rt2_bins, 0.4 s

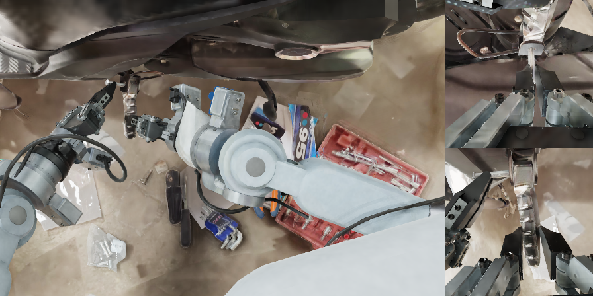R 449 128 279, 58 54 -61, -9 -71 -70, 18. L 504 149 313, 69 -64 -33, 26 65 -72, 5. Camera 101 63 1217, 26 -7 -96, -27 -96 0

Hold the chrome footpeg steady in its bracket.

0 128 128 128 128 128 128 226 129 125 125 128 128 128 255
